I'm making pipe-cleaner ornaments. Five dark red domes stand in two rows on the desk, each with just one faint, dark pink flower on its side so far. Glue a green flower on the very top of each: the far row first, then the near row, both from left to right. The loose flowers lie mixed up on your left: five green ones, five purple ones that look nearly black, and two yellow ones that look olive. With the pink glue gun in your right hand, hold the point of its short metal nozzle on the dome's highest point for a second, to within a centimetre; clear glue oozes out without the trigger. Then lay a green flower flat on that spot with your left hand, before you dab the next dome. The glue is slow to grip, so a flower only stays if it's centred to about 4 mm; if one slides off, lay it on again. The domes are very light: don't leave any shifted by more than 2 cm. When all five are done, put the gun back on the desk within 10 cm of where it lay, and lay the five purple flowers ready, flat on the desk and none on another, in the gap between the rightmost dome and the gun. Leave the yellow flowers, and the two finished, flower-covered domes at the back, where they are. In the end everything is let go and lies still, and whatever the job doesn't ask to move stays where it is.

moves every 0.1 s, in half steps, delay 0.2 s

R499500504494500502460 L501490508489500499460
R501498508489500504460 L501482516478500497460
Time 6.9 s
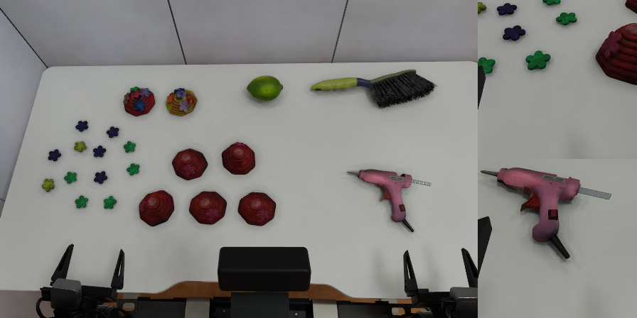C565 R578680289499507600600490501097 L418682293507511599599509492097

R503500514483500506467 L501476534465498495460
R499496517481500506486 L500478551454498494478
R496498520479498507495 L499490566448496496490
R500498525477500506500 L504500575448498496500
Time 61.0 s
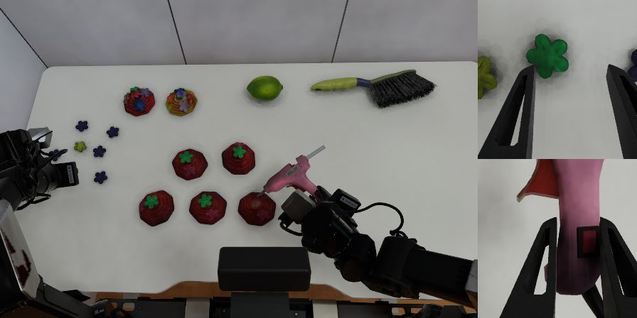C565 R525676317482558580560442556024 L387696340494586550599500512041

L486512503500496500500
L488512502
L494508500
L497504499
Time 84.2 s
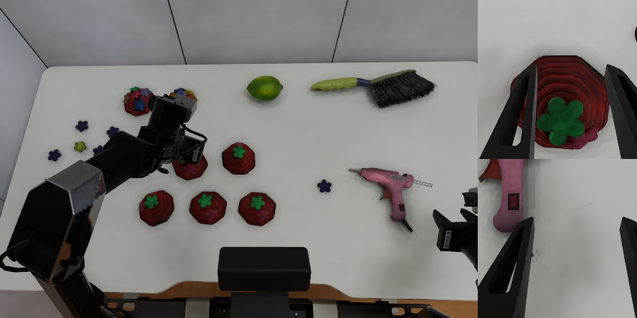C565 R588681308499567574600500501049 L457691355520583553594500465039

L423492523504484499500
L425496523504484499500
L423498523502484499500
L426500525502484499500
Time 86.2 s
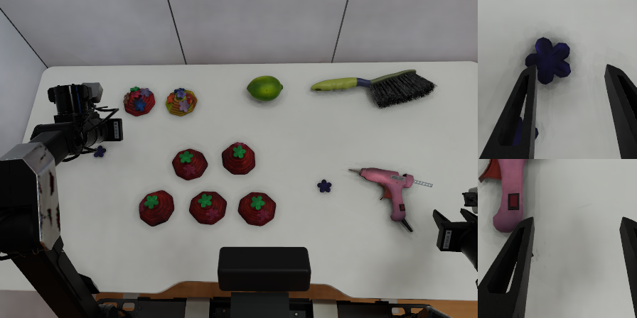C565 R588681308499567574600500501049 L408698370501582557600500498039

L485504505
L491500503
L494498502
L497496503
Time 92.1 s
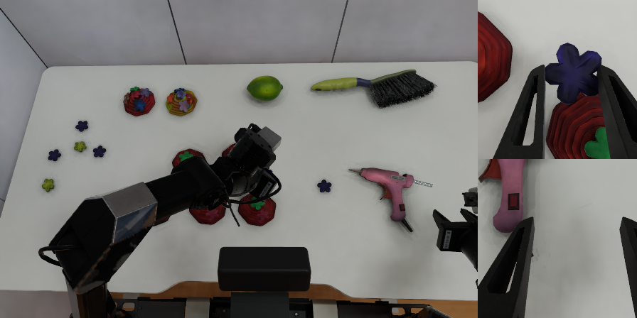C565 R588681308499567574600500501049 L504690333539581543574500433030

L573526472498516501490
L573526472498516501490
L573528472499514503490
L572530470499516503490
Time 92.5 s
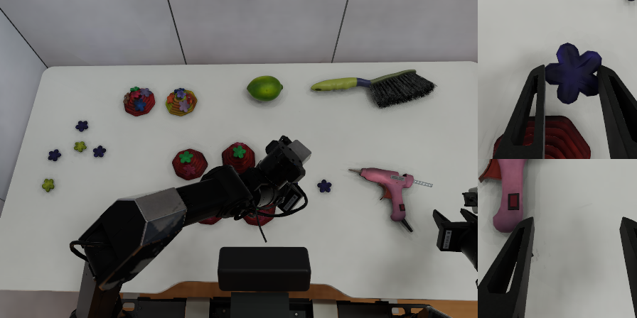C565 R588681308499567574600500501049 L517693328544581539567499426030

L568534471501516502490
L559536476501514502490
L544530481499510503490
L534528487498508501490
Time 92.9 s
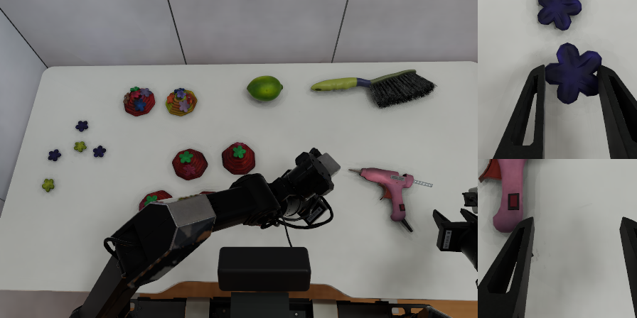C565 R588681308499567574600500501049 L530697322547581535560500420030

L526528489500508500490
L522526491501506502490
L518520492501506502490
L516514492
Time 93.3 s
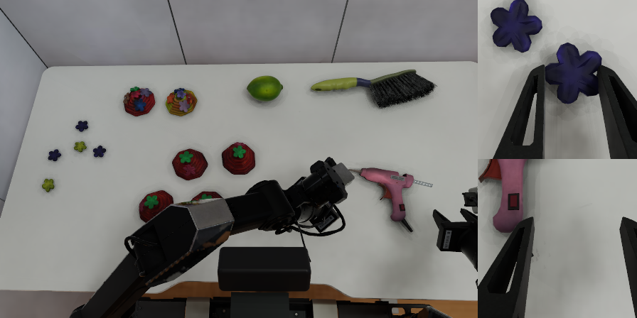C565 R588681308499567574600500501049 L535702320548582532556500417030

L509508495
L508508497499504498490
L506508498
L504512499
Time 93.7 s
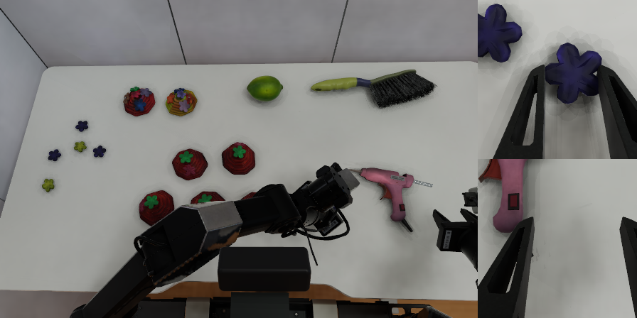C565 R588681308499567574600500501049 L537705319548582531554500416030

L504514499501504502490
L502508499
L502504499500502500514
L500500500500500500510
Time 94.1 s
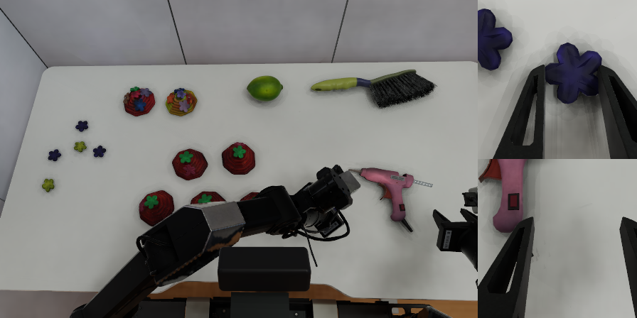C565 R588681308499567574600500501049 L537707319549582530552500415030

L500498500500500500507
hold
hold
hold
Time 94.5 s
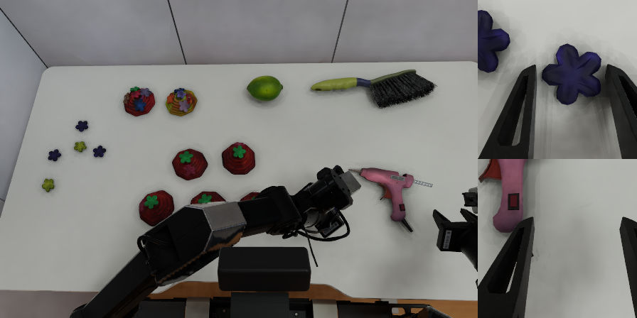C565 R588681308499567574600500501049 L538707319549582530552500415040

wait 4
L501486502
L501472502
L483456506501492497500
L463450510499486498500
L444450516499482498500
L434454524501482497500
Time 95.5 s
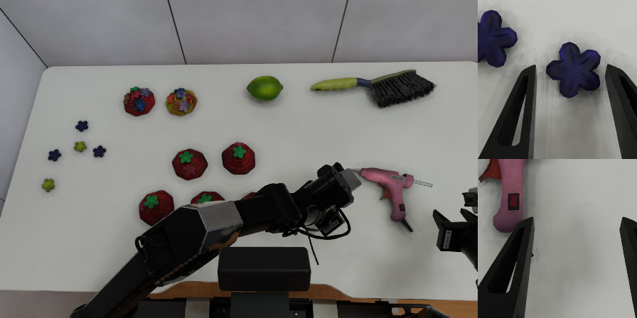C565 R588681308499567574600500501049 L535703319547583531555500417040

L427464522501482497500
L427464522501480497500
L427466522501480497500
L429466521501482496500
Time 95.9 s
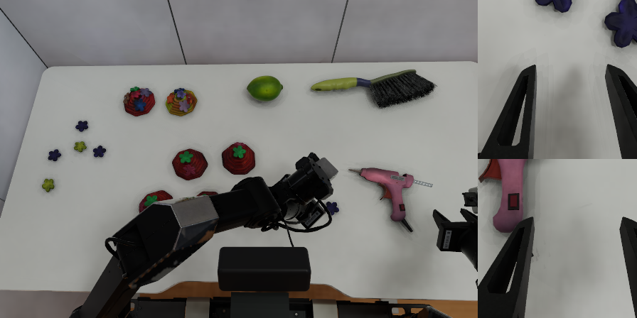C565 R588681308499567574600500501049 L522698323542583536565500424040

L427470522501480497500
L427470522501480497500
L427470522501482497500
L427472522501480497500
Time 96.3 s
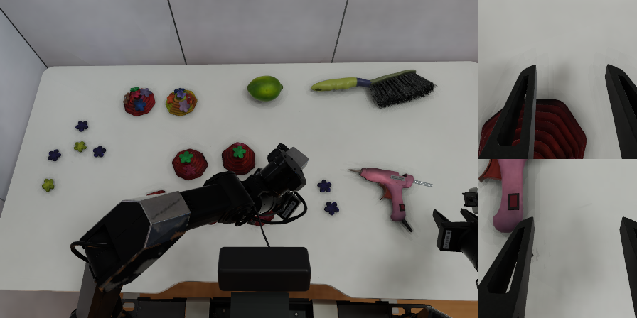C565 R588681308499567574600500501049 L509695327537584540574500433040

L425474523501480497500
L427476520501482497500
L425478521499480498500
L427478520501480497500
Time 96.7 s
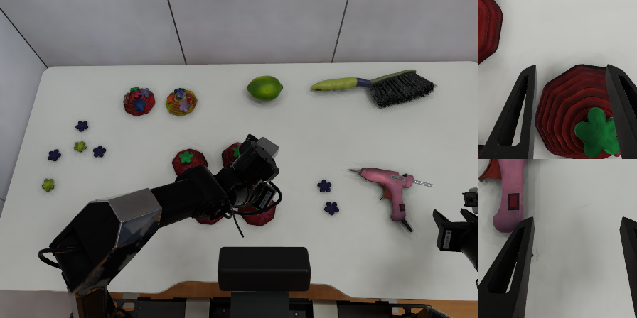C565 R588681308499567574600500501049 L495693331532584544582500442040

L425482521501480497500
L425486521499480498500
L425488521499480498500
L425490521501480497500
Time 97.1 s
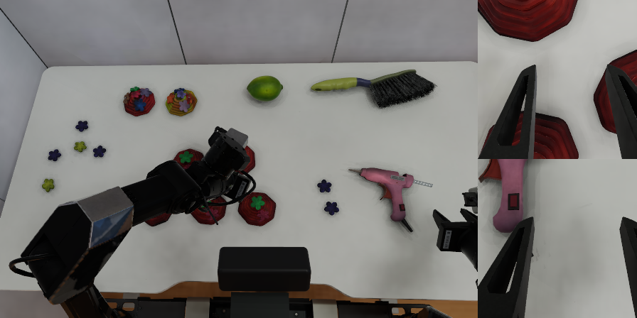C565 R588681308499567574600500501049 L481691335526584547588499453040

L424492519500480500500
L424490519500480500500
L427492520499480498500
L424496519500482500500
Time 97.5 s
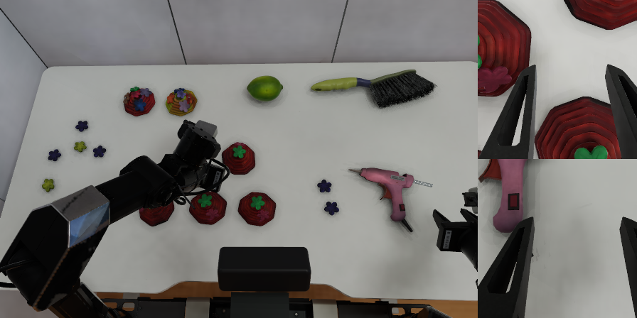C565 R588681308499567574600500501049 L468690339520584550594499465040

L424496519500482500500
L424498519500480500500
L424498519500480500500
L426500518500480500500
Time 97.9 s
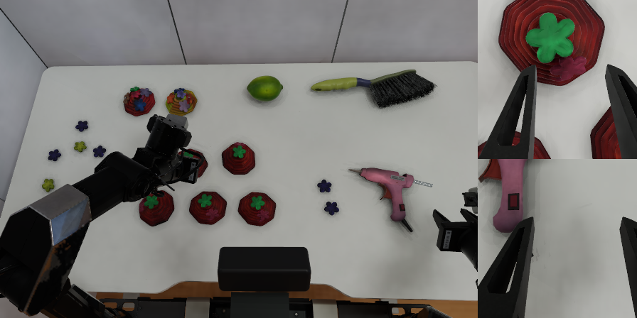C565 R588681308499567574600500501049 L453690343513585551597499477040

L427502520500480500500
L427502520500480500500
L424504519500480500500
L424506519500480500500
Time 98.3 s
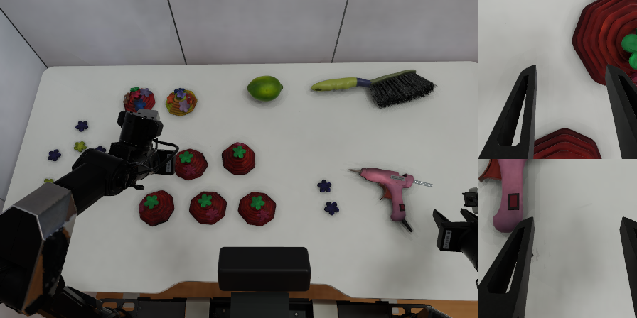C565 R588681308499567574600500501049 L440691346506586551599499490040

L426508518500480500500
L427510520498480501500
L426512518498482501500
L427514520498482501500
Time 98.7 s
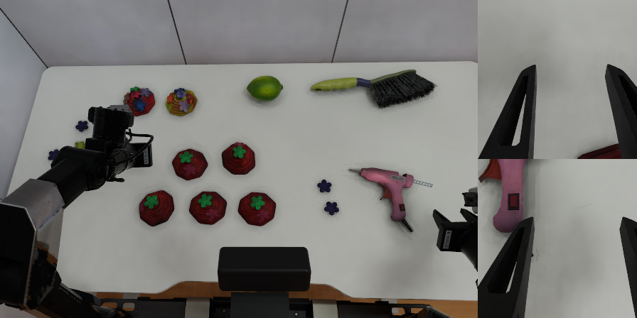C565 R588681308499567574600500501049 L426692350499586552600499502040

L425512521498480501500
L431512521498480501500
L454510513498488501500
L463510510497490499500
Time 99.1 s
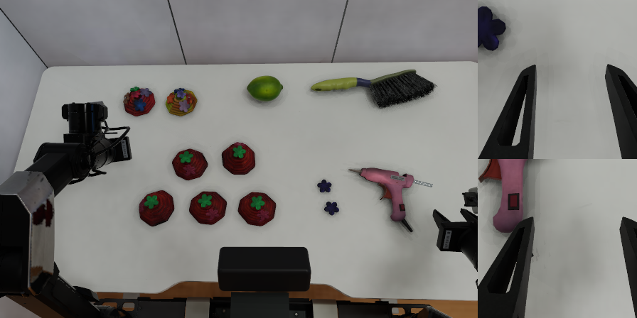C565 R588681308499567574600500501049 L412694353493586551599500515040

L464510512499490498500
L461510511500490500500
L469510508498492501500
L481506506
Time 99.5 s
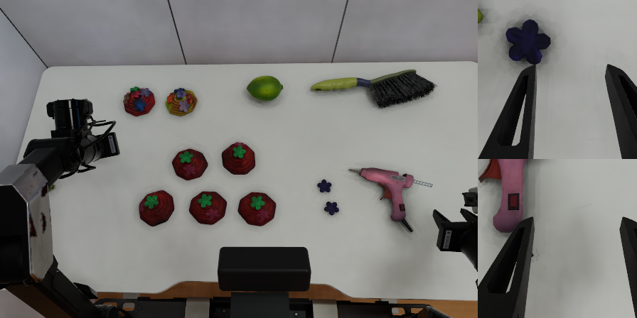C565 R588681308499567574600500501049 L405695355490586549598500521040

L485506505500496500500
L487510504
L487510504500496500500
L486512503498494501500
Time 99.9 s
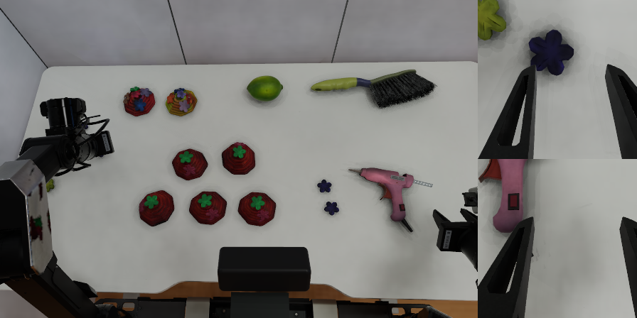C565 R588681308499567574600500501049 L402696356488586549597500523040

L486512503
L488512502500496500500
L492506503
L496504499
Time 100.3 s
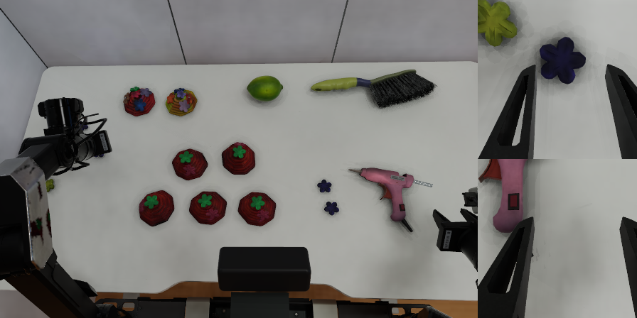C565 R588681308499567574600500501049 L400698357487586549597500526040

hold
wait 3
L498520501500496500500
L498538501
L499548496497496499500
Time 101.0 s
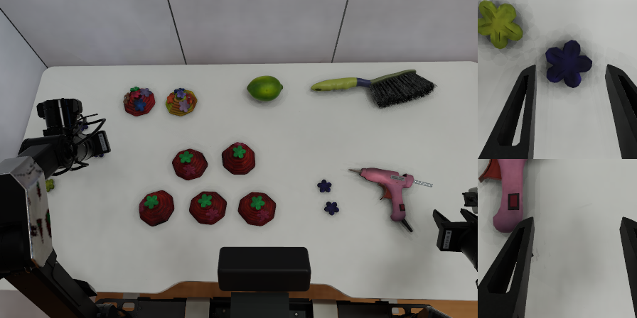C565 R588681308499567574600500501049 L399699358486586550596500527040

L501546496
L501536497
L501528497
L501516497498500501470
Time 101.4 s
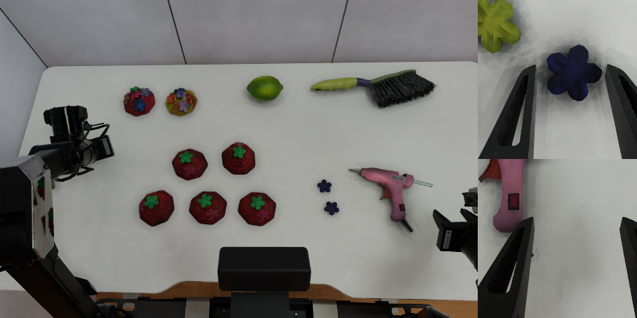C565 R588681308499567574600500501049 L399706357486586549596499529040

L501508497498500501470
L501506497497500499480
L501506497497500499480
L501506497498500501480
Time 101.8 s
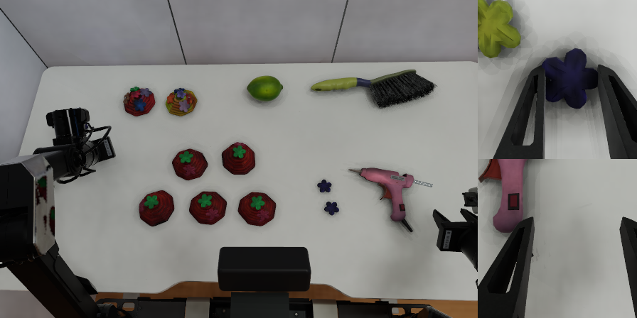C565 R588681308499567574600500501049 L398707358485585550596500529030

L503490497
L503474497
L535450492500512500490
L567430493502522499490
L582432492506524500490
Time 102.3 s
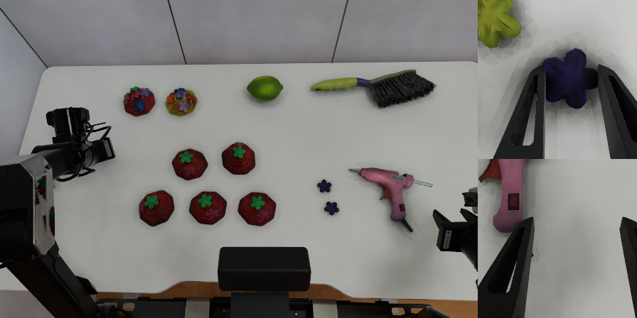C565 R588681308499567574600500501049 L400705356486588546596500528030

L580444493508522499490
L575456490506522500490
L574462488504520501490
L575464490504520501490
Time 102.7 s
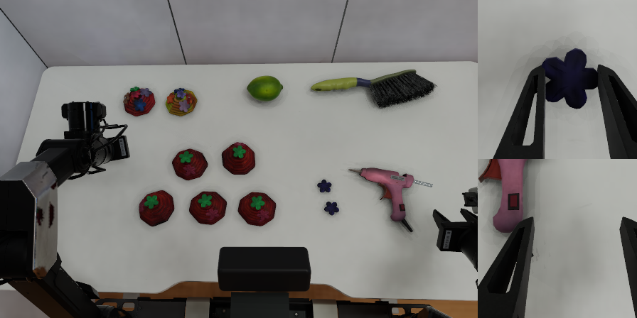C565 R588681308499567574600500501049 L415697354494587548599500513030

L577466489504520501490
L577466489504520501490
L578470489504520499490
L578472489504520499490
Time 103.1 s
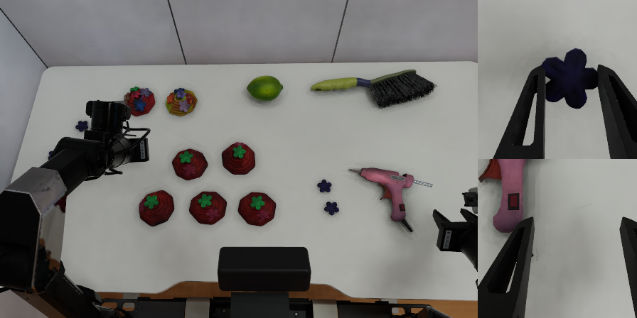C565 R588681308499567574600500501049 L429693351500587549600501500030

L578476487504520499490
L580480486504520499490
L580484486502520499490
L580486486502520499490
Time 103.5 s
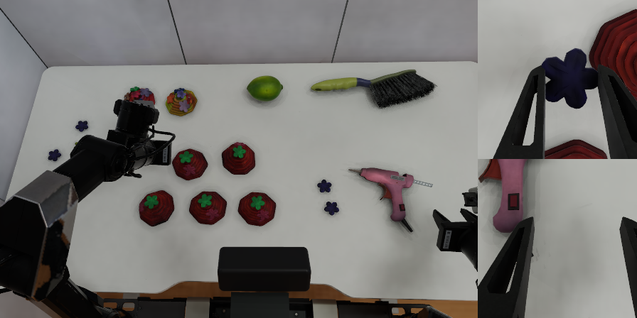C565 R588681308499567574600500501049 L444689349506587549599500487030

L580492486502520499490
L580494486502520499490
L580496486500520500490
L580498488500520500490
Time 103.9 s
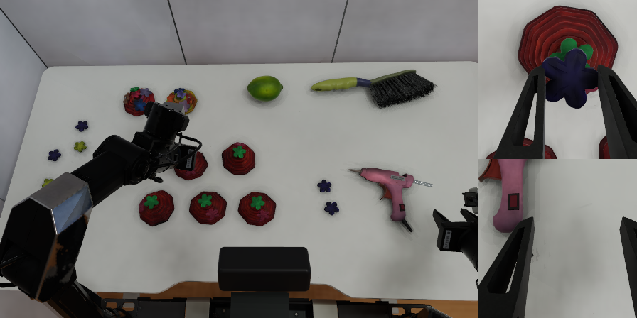C565 R588681308499567574600500501049 L459687346513586549597500475030

L580502488500520500490
L580506486500520500490
L580510486500520500490
L580512486500520500490
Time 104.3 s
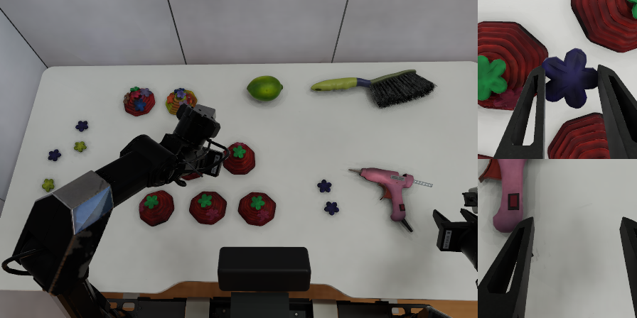C565 R588681308499567574600500501049 L473687343519586546593499462030

L579516484500520500490
L579518484501520502490
L577520485501520502490
L578522487500520500490
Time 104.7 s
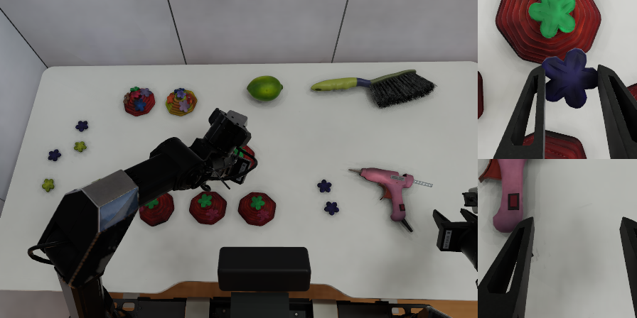C565 R588681308499567574600500501049 L488689340525586544587499451030

L578524487500520500490
L578526487500520500490
L579528484500520500490
L577530485499520503490
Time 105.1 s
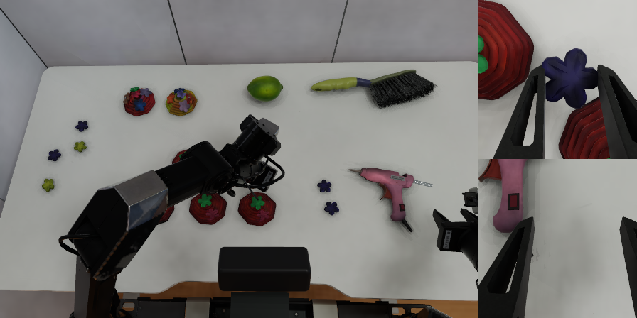C565 R588681308499567574600500501049 L502693338531586541580500440030

L573532486499520503490
L565534487498516501490
L547532491498512501490
L535530492501510502490
